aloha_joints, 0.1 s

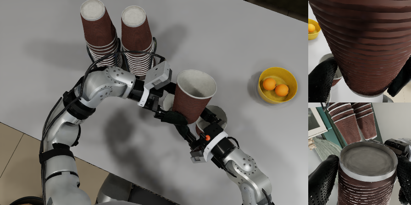R joints -24 -41 11 -22 -100 -45 -10, 306 1 245, 45 88 -13, -81 46 36, 65. L joints -56 45 -23 5 -69 63 -44, 312 10 266, 13 -96 -26, -88 -23 42, 78. Camera 67 -16 961, 31 13 -94, 38 -92 0
[-0.985, 0.791, -0.401, 0.095, -1.197, 1.102, -0.762, 0.99, -0.427, -0.713, 0.192, -0.376, -1.745, -0.786, -0.172, 0.83]

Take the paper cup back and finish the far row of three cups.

[-1.002, 0.769, -0.394, 0.111, -1.206, 1.109, -0.730, 1.00, -0.426, -0.711, 0.200, -0.374, -1.728, -0.773, -0.167, 0.79]
